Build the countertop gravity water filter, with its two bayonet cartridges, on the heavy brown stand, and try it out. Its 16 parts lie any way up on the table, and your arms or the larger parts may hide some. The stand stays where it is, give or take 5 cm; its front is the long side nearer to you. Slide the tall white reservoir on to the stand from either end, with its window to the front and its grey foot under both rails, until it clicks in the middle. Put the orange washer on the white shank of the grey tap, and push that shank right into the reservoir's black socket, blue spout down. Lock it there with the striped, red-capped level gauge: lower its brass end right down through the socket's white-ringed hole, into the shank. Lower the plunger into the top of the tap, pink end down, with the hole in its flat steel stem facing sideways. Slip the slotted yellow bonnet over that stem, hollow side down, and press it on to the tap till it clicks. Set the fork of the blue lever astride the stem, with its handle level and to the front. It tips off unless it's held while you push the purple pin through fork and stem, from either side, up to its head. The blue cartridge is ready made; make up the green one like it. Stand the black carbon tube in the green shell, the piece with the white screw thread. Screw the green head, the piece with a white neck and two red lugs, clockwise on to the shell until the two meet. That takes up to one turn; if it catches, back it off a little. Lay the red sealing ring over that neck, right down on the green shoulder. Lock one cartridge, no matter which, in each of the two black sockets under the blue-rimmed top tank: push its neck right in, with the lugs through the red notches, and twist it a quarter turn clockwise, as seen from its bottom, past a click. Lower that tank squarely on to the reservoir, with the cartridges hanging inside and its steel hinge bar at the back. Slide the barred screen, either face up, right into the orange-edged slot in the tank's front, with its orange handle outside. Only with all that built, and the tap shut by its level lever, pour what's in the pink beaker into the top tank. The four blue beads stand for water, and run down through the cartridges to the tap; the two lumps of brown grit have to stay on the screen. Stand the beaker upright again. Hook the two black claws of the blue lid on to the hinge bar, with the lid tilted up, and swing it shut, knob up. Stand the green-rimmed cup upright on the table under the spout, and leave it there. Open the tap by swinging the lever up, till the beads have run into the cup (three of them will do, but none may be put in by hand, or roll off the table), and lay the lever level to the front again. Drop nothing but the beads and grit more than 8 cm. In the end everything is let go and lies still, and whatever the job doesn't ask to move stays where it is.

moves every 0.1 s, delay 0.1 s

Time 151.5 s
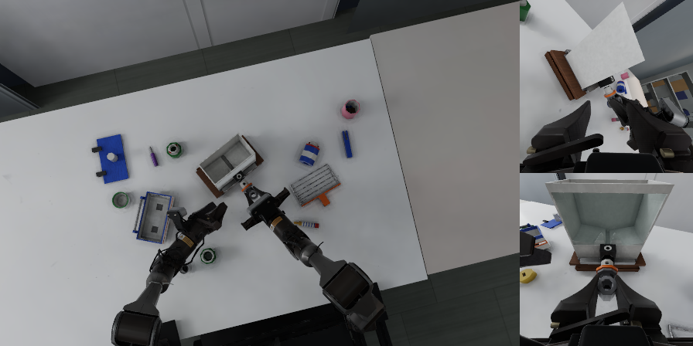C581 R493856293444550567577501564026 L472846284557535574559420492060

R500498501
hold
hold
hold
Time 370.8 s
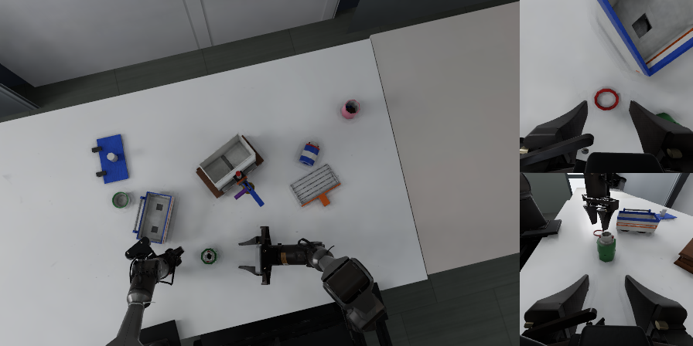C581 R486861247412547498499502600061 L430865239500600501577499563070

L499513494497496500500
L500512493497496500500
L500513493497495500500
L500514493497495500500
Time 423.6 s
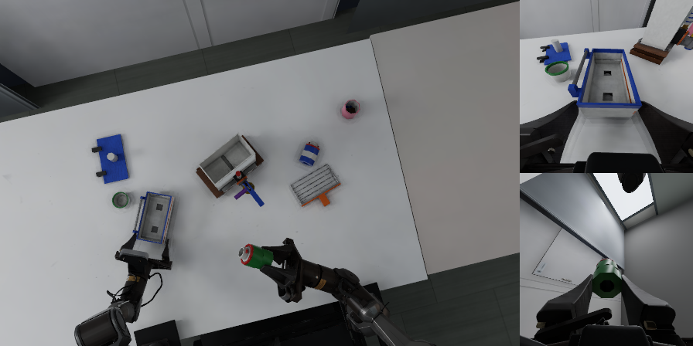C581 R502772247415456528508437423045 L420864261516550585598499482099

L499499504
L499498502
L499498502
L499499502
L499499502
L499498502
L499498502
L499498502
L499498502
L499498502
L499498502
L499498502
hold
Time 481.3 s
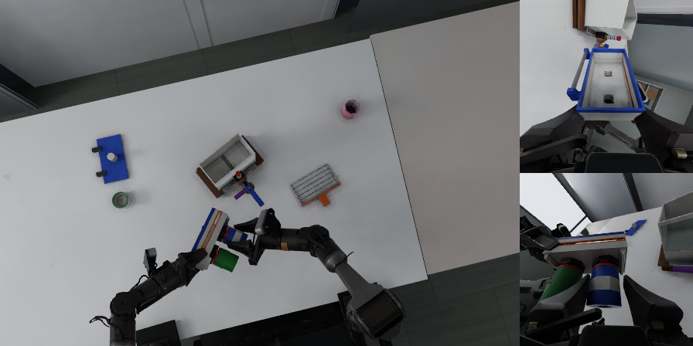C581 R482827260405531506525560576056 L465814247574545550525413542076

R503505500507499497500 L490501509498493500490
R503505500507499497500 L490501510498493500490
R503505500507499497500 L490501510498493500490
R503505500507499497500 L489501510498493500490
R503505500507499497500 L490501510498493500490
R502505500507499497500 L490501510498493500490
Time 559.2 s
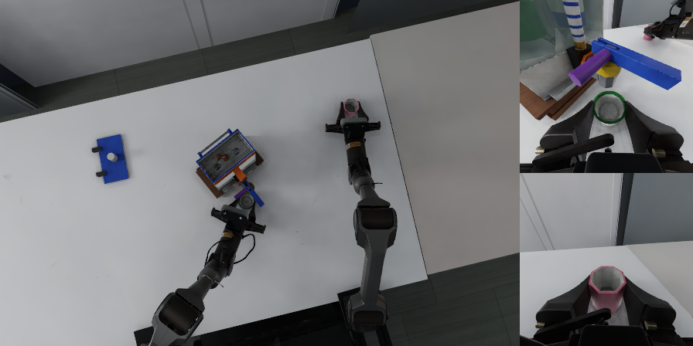C581 R570862363496524597600500504046 L491866288529550581595497468049

R501503499
R501503499
R500502499
R500502499
R501503499
R500502499
R500502499
R501502499499500500521 L500501500500499500514
R501502499499500500521 L500501500500499500514
R500501499499500500513 L500500500500500500508
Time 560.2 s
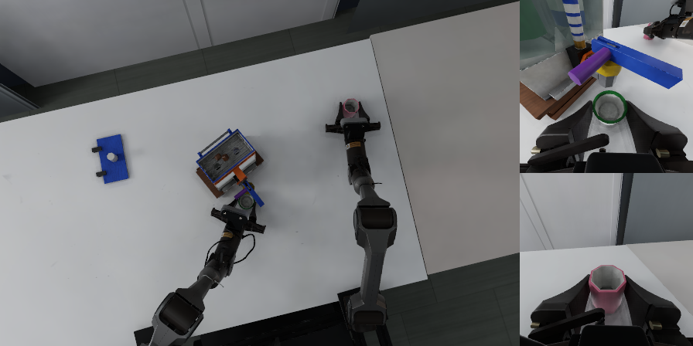C581 R570864363496524597600500504058 L491866288529551581595498468058

R500496500 L501497500
R500494500 L501496501
R500493501 L501496501
R500493501 L501495501
R500493501 L501495501
R500493501 L501495501
R500493501 L501495501
R500493501 L501495501
R500494501 L501495501
R500494500 L501496501
R500495500 L501496501
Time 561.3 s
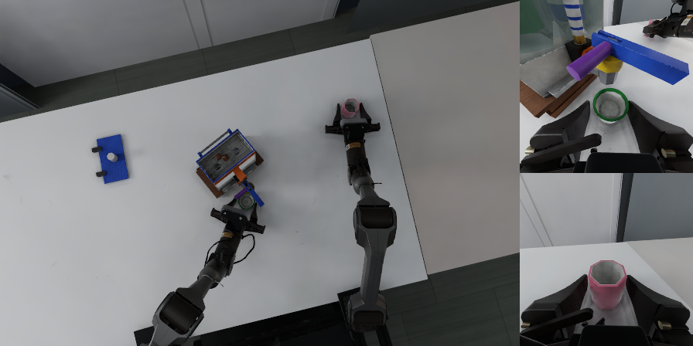C581 R570865363496526597600500504065 L490867288528552581595498468062

R500496500 L501496501
R500496500 L501496501
R500496500 L501496501
R500497501 L501496501
R500497501 L501496501
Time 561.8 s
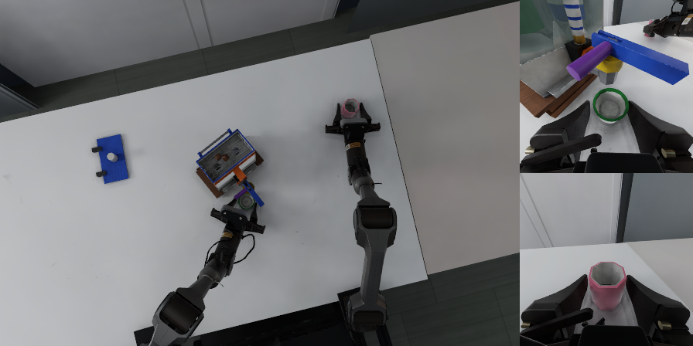C581 R570864363496525597600500504065 L490867288528552581595498468062

R500498500 L501497501
R500498500 L501497500
R500497501 L501498500
R500497501 L500498501
R500498500 L500498501
R500498500
R500497501
R500498501
R500498500
R500497501
R501495495 L498500492501496499500
R501493489 L497501483500492499500
R501487477 L495504476500490500500
R502481469 L494507473499490501500
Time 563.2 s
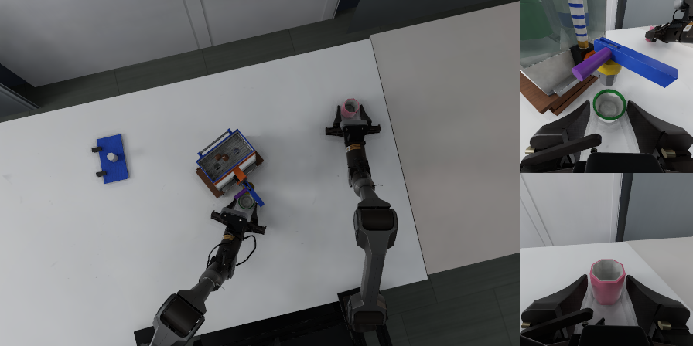C581 R570864360496527596600500504065 L490865286525550583596497473062

R503480471503500500500 L493508478499492501500
R501470478503501498495 L493506486499495501500
R499462484502501496495 L495504492
R496456487501501494500 L496504495
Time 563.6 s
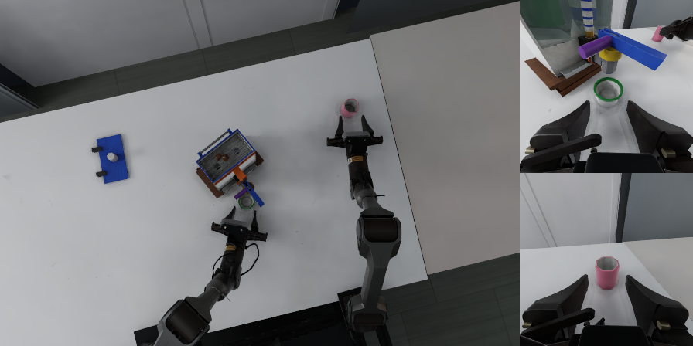C581 R570857350497526596600500503062 L489866281518550585598496481062

R489457487499500493500 L497504495499500502464
R484462486497499493500 L497505495499500502464
R480465485495498493500 L497505495499501502478
R475469486494497493500 L497505495
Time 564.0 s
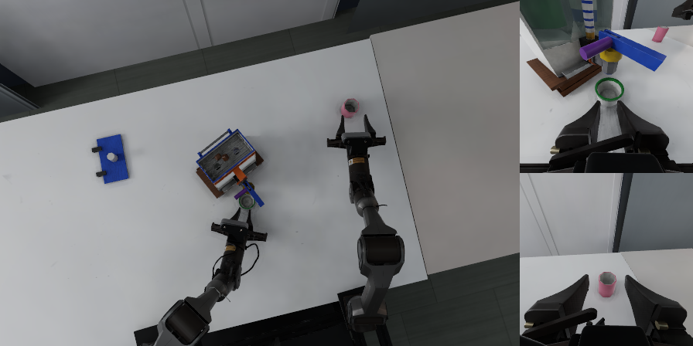C581 R568842347499527596600494503061 L489866281518549585598496481028

R472471486492495493500 L498505495
R469473486492494494500 L498504496
R465475488491492495500 L498504496
R462474490491490496500 L498504496
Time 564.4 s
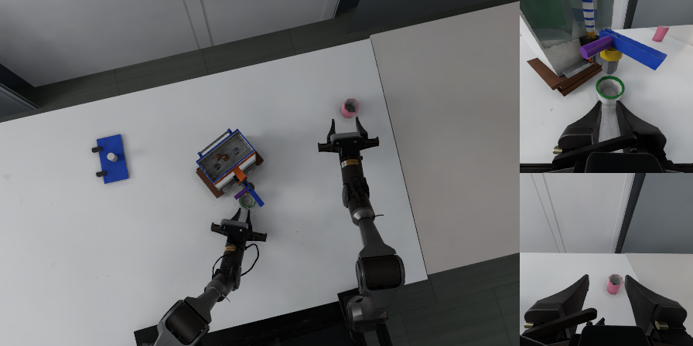C581 R559832342496535593599488509061 L489866281518550585598497481026

R462477491490490497500 L498504496
R460480491490487498500 L498504499
R457483491489485499500 L499504501
R465487493491487500500 L499504502
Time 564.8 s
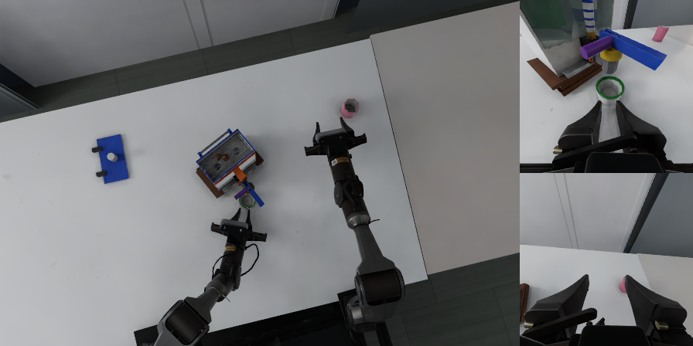C581 R547825338486546588597488522061 L489866281518549585598497481026

R467490493492486500500 L501504505
R476492496495489501500 L502504504
R469490495494485502500 L502504507
R464491495493483502500 L502507508
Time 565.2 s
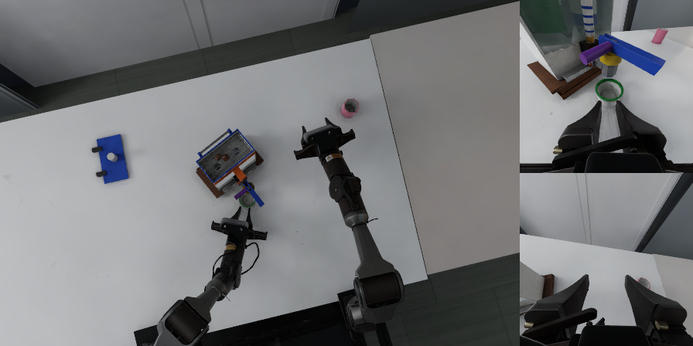C581 R537823336474554580593492535061 L489865282518548586598497481026

R459493494492479502500 L503508511497501502500
R459498493491478502500 L503508512497501502500
R459501493491477503500 L503509511497501502500
R462503494492477504500 L502510509497500501500
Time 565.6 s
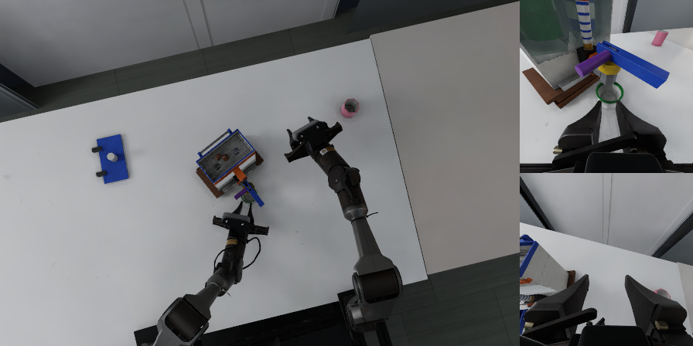C581 R526820334457559568584499554061 L491864286518548586598497481026

R465503494493477505500 L501511507497500501500
R468504495494477506500 L500511505497500501500
R472504496495479506500 L499511503497500502500
R481503497497485505500 L499511501497500502500
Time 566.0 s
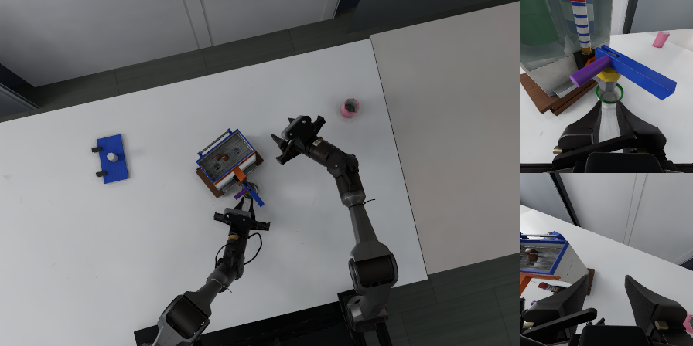C581 R514821333438561550568509573061 L491864289518548586598497481026

R484504498498486505500 L499511500497500502500
R486504499499486505500 L499511499496500501500
R487503499499487505500 L499511499496500501500
R490503498499490504500 L499511499497500501500
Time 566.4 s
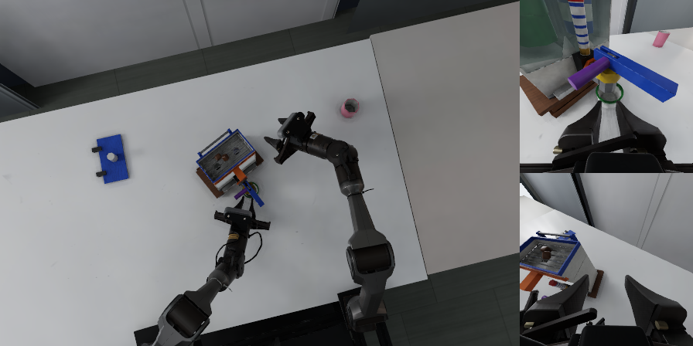C581 R509823332429559538556515582061 L492864290518548586598498480026

R492503498499490505500 L499510499
R493504499499490505500 L499509499
R494505500499490506500 L498509499
R494506500499490506500 L499509499
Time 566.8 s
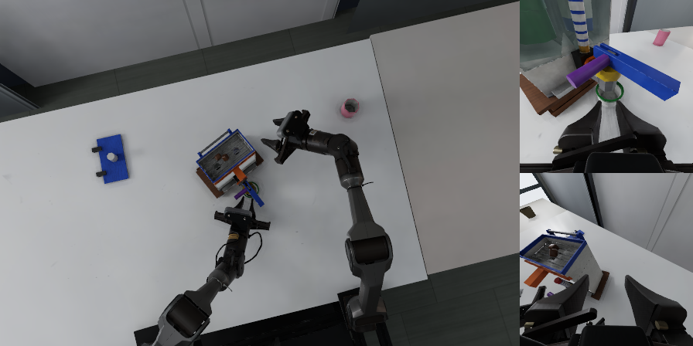C581 R507824332423556529547519586061 L492865289518549585598498480026

R494504499500491505500 L499508500
R496501499500494503500 L498509499
R498499500501496502500 L499509499
R499497500 L499509499
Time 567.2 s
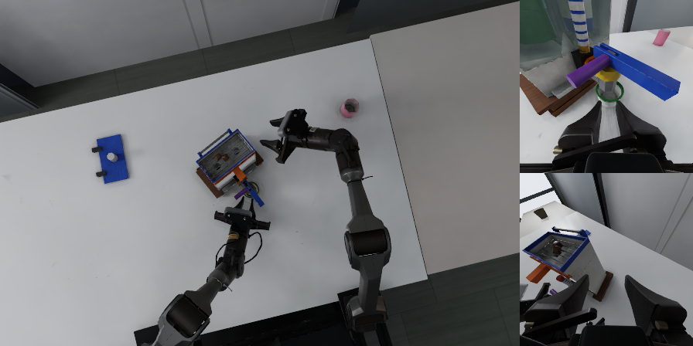C581 R505826331419553523540522589061 L492865289518549585598498480026

R499498500 L498508499
L498508499
L499509499
L499509499
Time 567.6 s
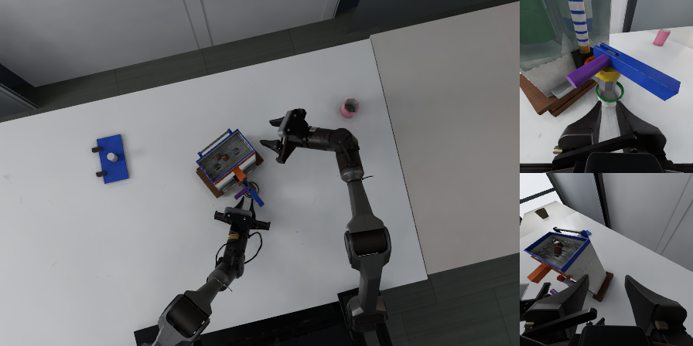C581 R505826331418553523539522589061 L492865289518549585598498480026

L498508499
L499509499
L498509499
L498509499
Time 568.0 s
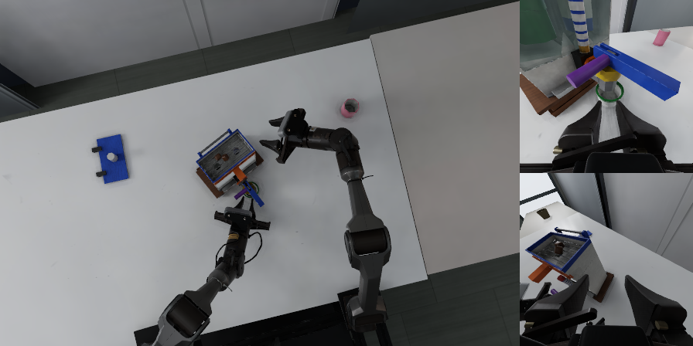C581 R505826331418552522538522590061 L492865289518549585598498480026

L499509499
L498509499
L497507494
L496505488
L493500475
L490494465
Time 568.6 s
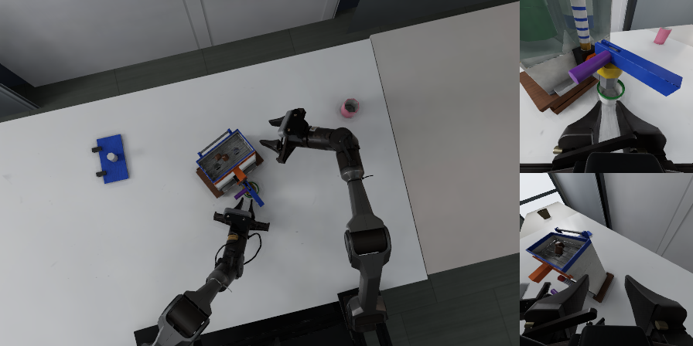C581 R505826331417552522538522590061 L491865288518550585598498480026

L492492466
L482490473500497499522
L471487479502495499522
L466486482503493500511
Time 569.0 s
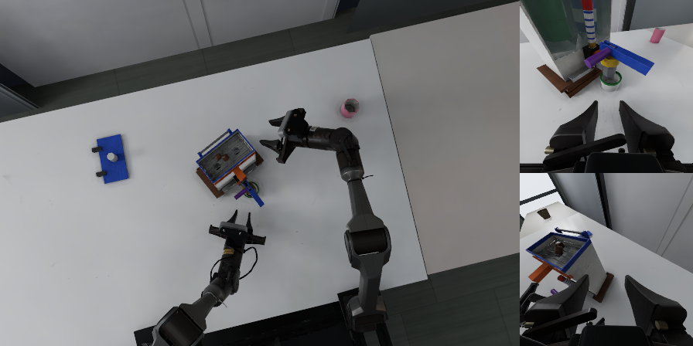C581 R505826331417552522538522590061 L487861278517549585598499480042

L461489489503493500500
L457492496503493500500
L454494500502493500500
L454495503503494500500
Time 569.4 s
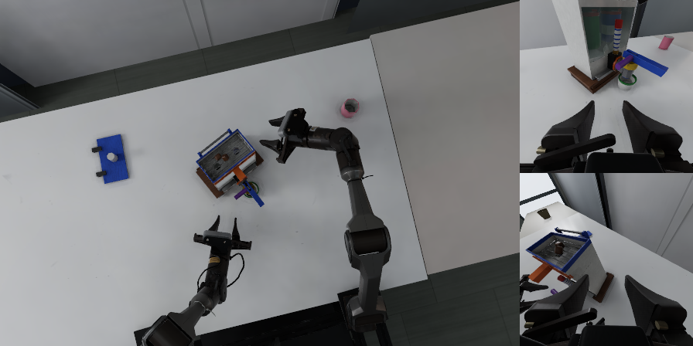C581 R505826331417552522538522590061 L475856275511546588599500488048

L455495504503495500500
L456496505503496500500
L457497506502496500500
L457498507502496500500
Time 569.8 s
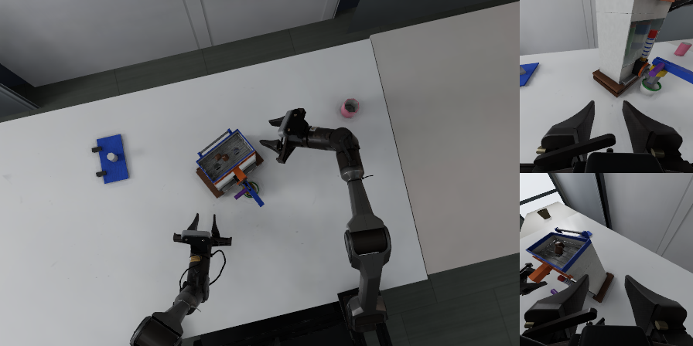C581 R505826331417552522538522590061 L460854277505543590600500494048

L457498507502496500500
L457499508503496500500
L458500508503496500500
L458500509502496500500
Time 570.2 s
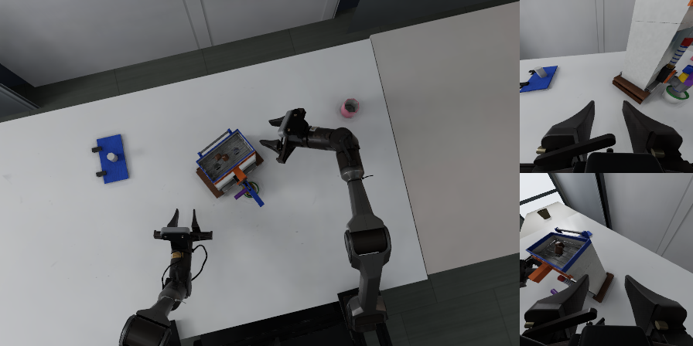C581 R505826331417552522538522590061 L445852280500539592600501500048

L459503509501496500500
L459506509501496500500
L459507511501496500500
L459505513502496499500
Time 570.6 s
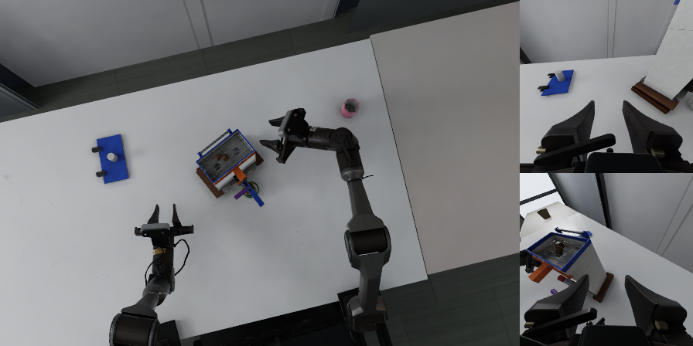C581 R505826331417552522538522590061 L430851284494536593600501505048

L460504516502496499500
L460504516502497499500
L461505517502497500500
L461506518502496500500
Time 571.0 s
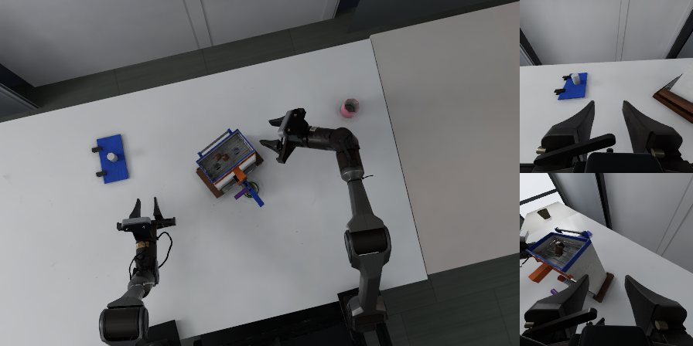C581 R505826331417552522538522590061 L416851289490533594599501511048

L461506519503496499500
L461507520503496499500
L462509521503495499500
L466510521502496499500
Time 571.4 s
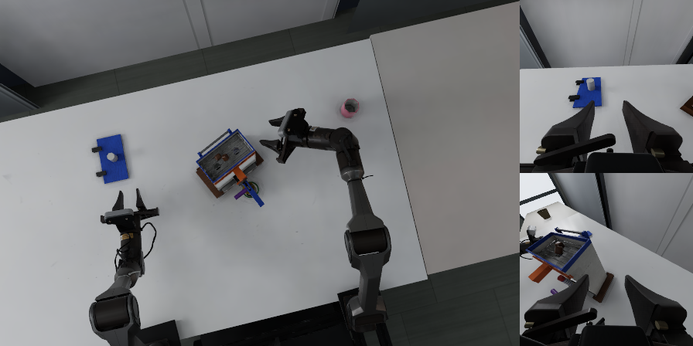C581 R505826331417552522538522590061 L403852295485530594599501516048

L472511521502496499500
L478512520501496499500
L484514517500497499500
L488513512
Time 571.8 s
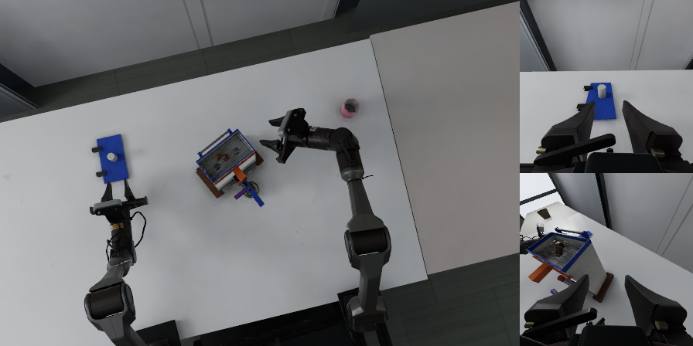C581 R505826331417552522538522590061 L394854303481526595598501520048

L490513510
L492513510498498498500
L495513509498498498500
L496513508498499498500
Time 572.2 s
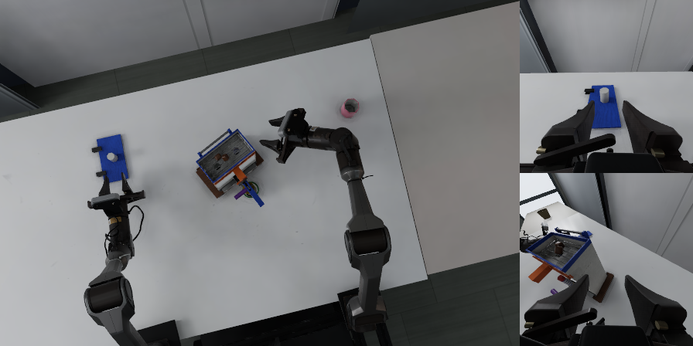C581 R505826331417552522538522590061 L392855307480524595598501520048

L496513507497499498500
L497512508497499498500
L498513508497499498500
L498512505498499498500
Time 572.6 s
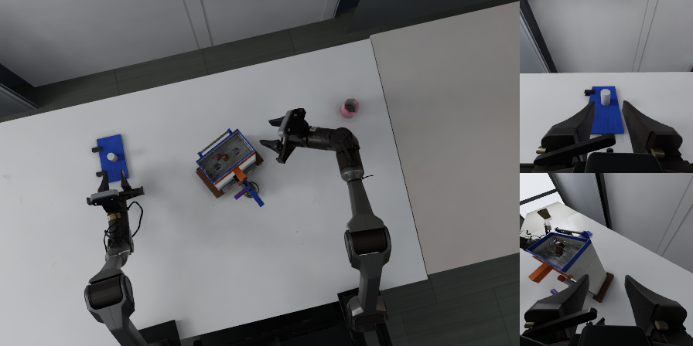C581 R505826331417552522538522590061 L391856309479524595598501521048

L498511502498499498500
L499510500498499498500
L499509500498499498500
L499508500498499498500
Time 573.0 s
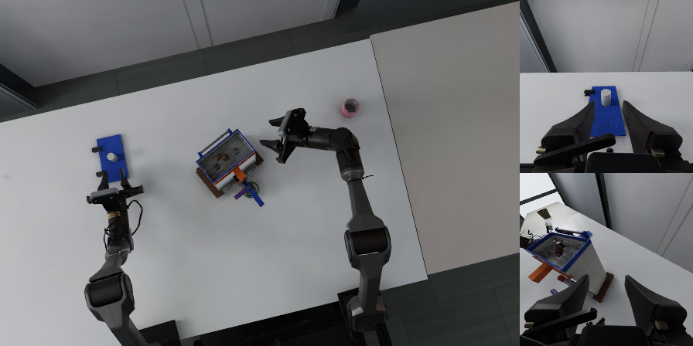C581 R505826331417552522538522590061 L390857310479525595598501521048

L499508500498499498500
L499509500498499498500
L499509500498499498500
L499509500498499498500
L499508500498499498500
L499508500498499498500
L499507499
L499507499
L499507500
L499506500
L499506500
L499506500
L499506499
L500506499
L500506499
L500506499
L499506499
L497508504
L496508510
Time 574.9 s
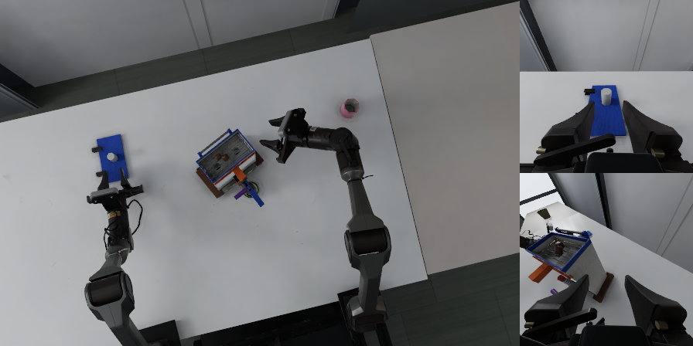C581 R505826331417552522538522590061 L390858311479525595598501521048

L494510516
L493510519
L494510517499499499500
L496509515
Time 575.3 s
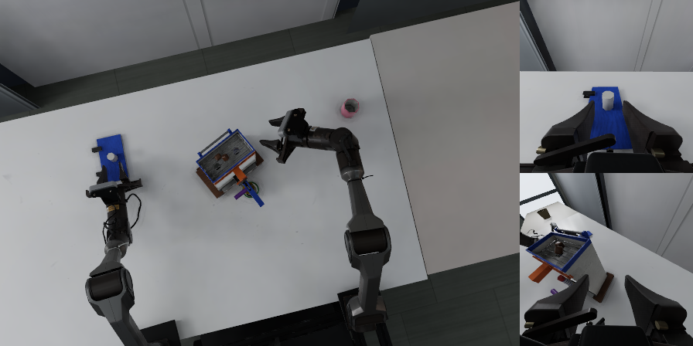C581 R505826331417552522538522590061 L388860316479525594598500522048

L497507512
L498506510
L499506509
L499506508
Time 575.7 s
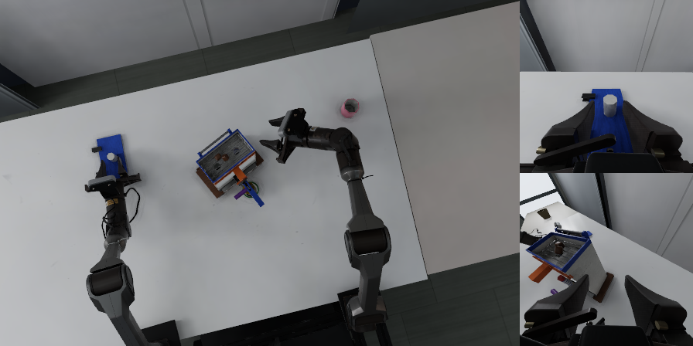C581 R505826331417552522538522590061 L387861320478525594597500522048

L499506508
L499506509
L499505506
L500504503
